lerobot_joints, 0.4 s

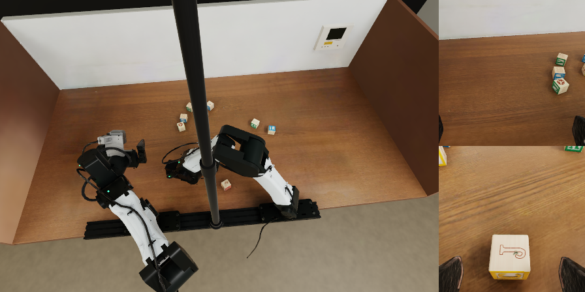R joints 67 124 72 -48 60 103, 264 10 43, 76 -42 -50, -48 -88 0, 69. L joints 37 26 22 -20 39 18, 237 296 212, 94 -8 -32, -9 -100 -1, 100. Camera -196 8 865, 51 -3 -86, -9 -100 -1
{"right_j1.pos": 66.9, "right_j2.pos": 123.9, "right_j3.pos": 72.3, "right_j4.pos": -48.2, "right_j5.pos": 60.3, "right_j6.pos": 102.9, "right_grip.pos": 69, "left_j1.pos": 36.6, "left_j2.pos": 26.2, "left_j3.pos": 21.8, "left_j4.pos": -20.4, "left_j5.pos": 39.1, "left_j6.pos": 17.7, "left_grip.pos": 100}

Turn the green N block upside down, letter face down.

{"right_j1.pos": 64.0, "right_j2.pos": 125.9, "right_j3.pos": 70.7, "right_j4.pos": -41.7, "right_j5.pos": 60.1, "right_j6.pos": 99.0, "right_grip.pos": 70, "left_j1.pos": 36.6, "left_j2.pos": 26.2, "left_j3.pos": 21.8, "left_j4.pos": -20.4, "left_j5.pos": 39.1, "left_j6.pos": 17.7, "left_grip.pos": 100}
